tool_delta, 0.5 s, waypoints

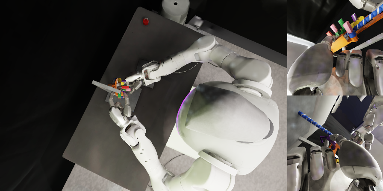R -114 966 110, -45 33 -83, 82 -21 -53, 11, tips -48 -77 195, -45 -94 194, -29 -70 100, -9 -76 95, 8 -85 85. L -120 802 82, 12 20 97, -99 3 12, 32, tips -47 76 195, -46 118 195, -23 78 97, -4 79 90, 17 85 83. Camera 1089, 0 100 9, 100 0 0

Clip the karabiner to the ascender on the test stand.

R503494501500503498489t500500500i500500500 L500500500500500500468t500500500m500500500
